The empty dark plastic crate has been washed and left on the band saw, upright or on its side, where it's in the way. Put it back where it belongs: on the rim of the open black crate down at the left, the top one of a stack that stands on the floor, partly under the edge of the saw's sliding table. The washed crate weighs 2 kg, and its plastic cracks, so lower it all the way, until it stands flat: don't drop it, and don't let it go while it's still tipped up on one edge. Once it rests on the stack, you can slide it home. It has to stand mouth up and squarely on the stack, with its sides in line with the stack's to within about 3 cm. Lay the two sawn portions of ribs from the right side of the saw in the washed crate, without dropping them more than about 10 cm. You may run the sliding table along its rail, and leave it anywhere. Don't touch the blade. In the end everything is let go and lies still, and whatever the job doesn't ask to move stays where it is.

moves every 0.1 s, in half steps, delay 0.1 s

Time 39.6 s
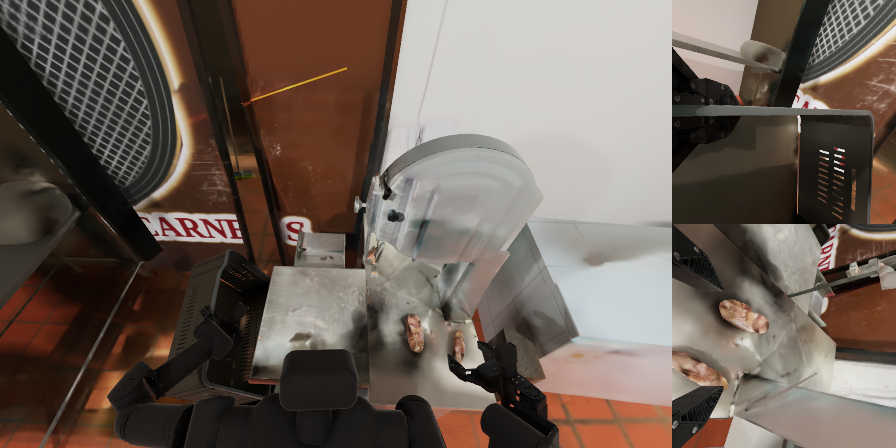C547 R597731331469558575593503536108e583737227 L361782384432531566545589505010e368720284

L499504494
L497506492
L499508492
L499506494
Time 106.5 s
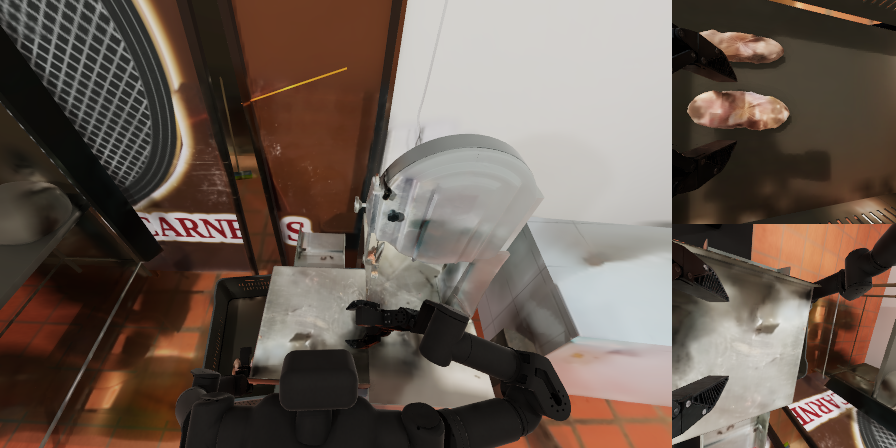C547 R507722343435573523504474596091e616692290 L400883349495592538599501512076e394743293

L483388497
L495388497
L495390495499500496500
L487390496499500496500
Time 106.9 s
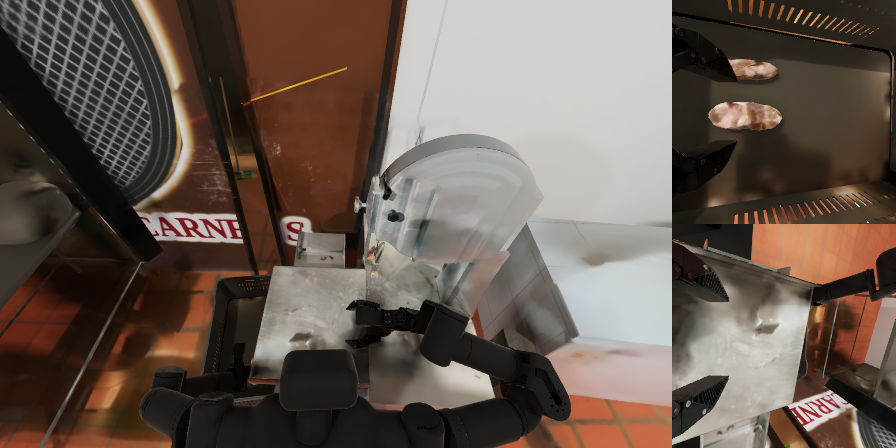C547 R507722343435573523504474596091e616692290 L397863348495592538599501512076e377729290

L482390499499500494500
L480392500499500494500
L476390500499500494500
L477390498499500494500
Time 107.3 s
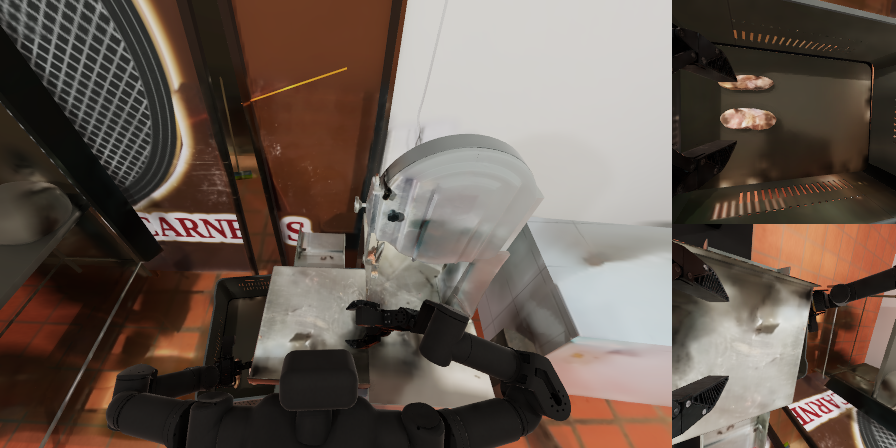C547 R507722343435573523504474596091e616692290 L393839346499593536599497512076e364709284

L474390501499500494500
L476390500499500494500
L474388503501500496500
L476388500499500494500
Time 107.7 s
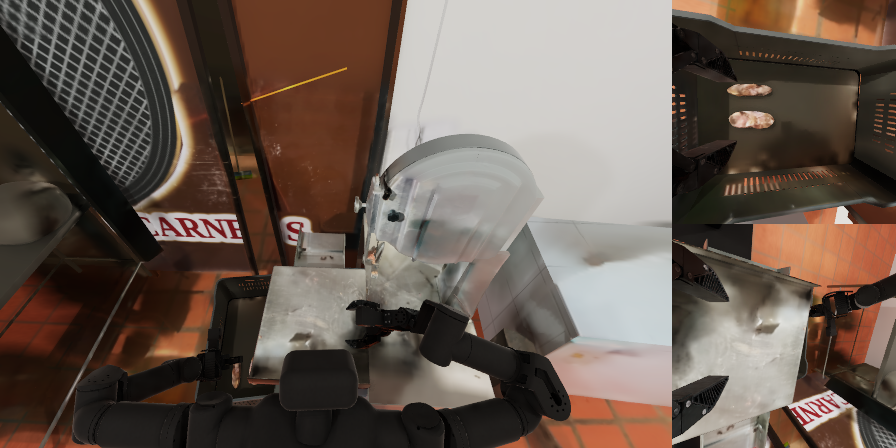C547 R507722343435573523504474596091e616692290 L387818345502594535599493512076e359693276

L486432502
L493476509
hold
hold
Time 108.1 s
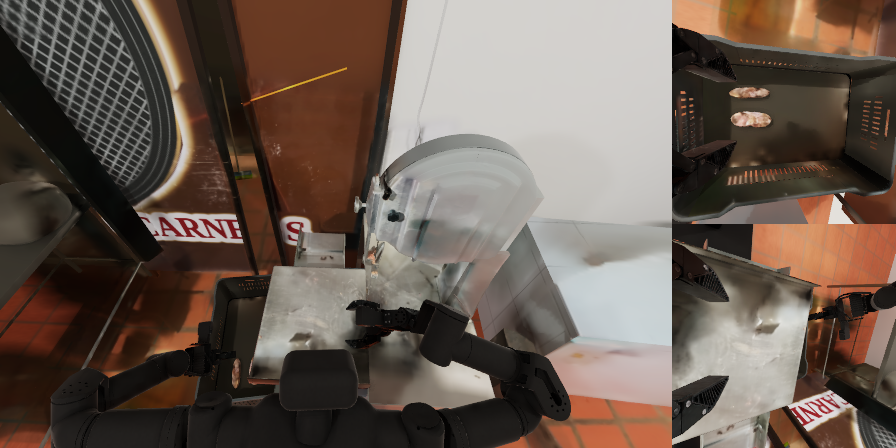C547 R507722343435573523504474596091e616692290 L385809345504594535599492512076e357686272

hold
hold
hold
hold
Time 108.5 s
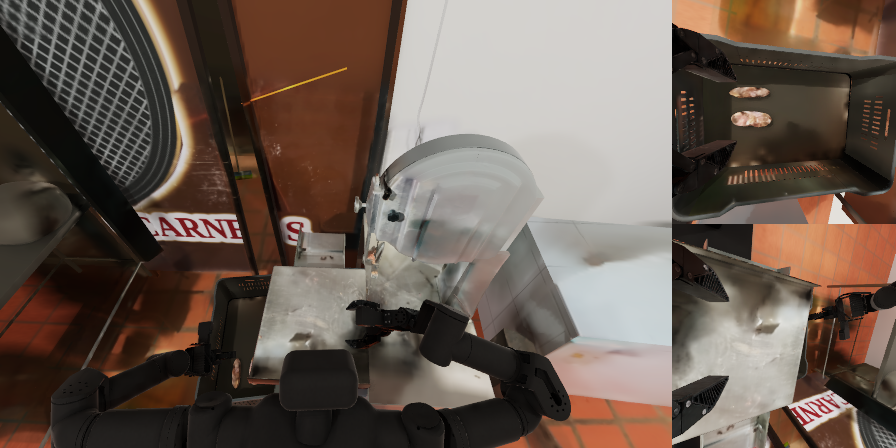C547 R507722343435573523504474596091e616692290 L386809345504594535599491512076e357686272

hold
hold
hold
hold
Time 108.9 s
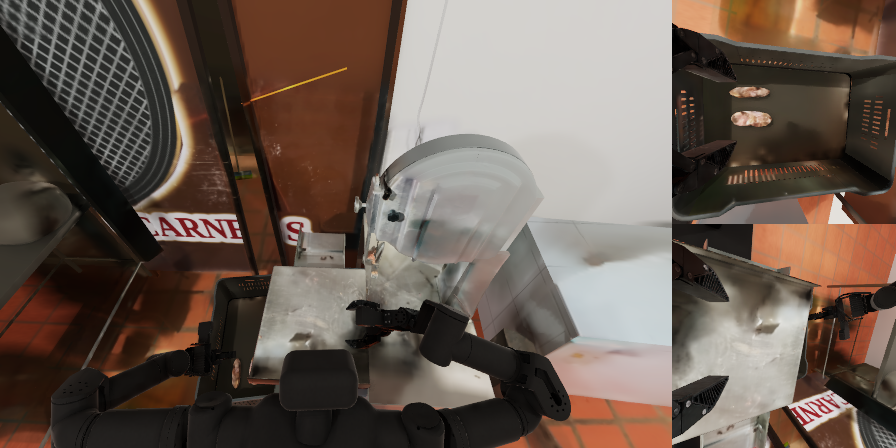C547 R507722343435573523504474596091e616692290 L386809345504594535599491512076e357686272

hold
hold
hold
hold
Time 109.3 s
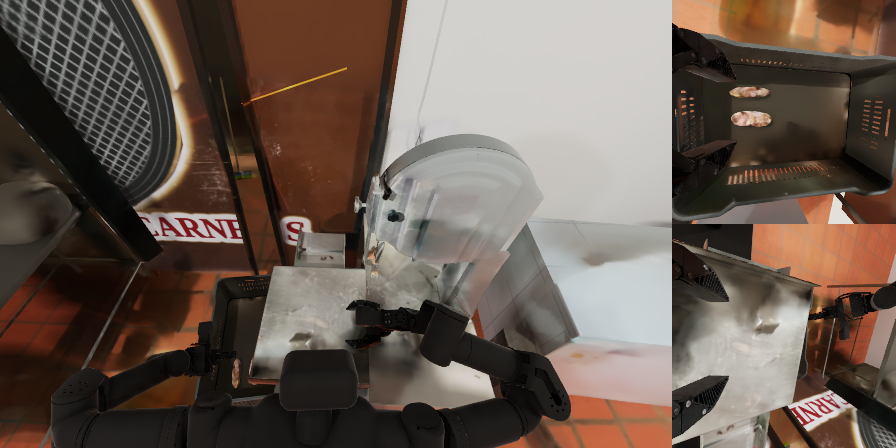C547 R507722343435573523504474596091e616692290 L386809345504594535599491512076e357686272

done
